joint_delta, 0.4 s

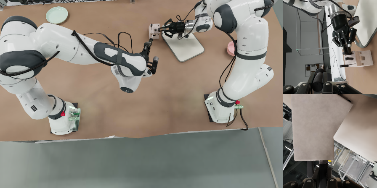R joints 24 37 -15 -119 105 95 -6, 534 -174 132, 5 99 -13, -84 -3 -55, 16. L joints -57 14 -22 -128 117 116 -53, 314 -73 277, 90 -42 -16, -15 6 -99, 16. Camera -286 18 1078, 33 -2 -94, -7 -100 0

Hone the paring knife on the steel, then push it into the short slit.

R499509501508501498495484 L500500500500500500500484
